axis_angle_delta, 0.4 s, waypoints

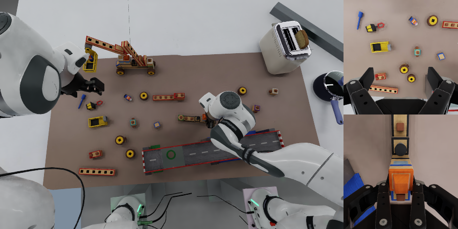R 495 -75 71, 2 0 -100, 99 -13 2, 32. L 549 434 371, 2 3 -100, 5 -100 -2, 87. Camera 324 140 934, 23 -2 -97, -5 -100 1

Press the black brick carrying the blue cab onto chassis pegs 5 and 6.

right position: -0.5 -0.1 -2.4; rotation: -0.39 0.92 0.00 2.4; gripper: 0.0
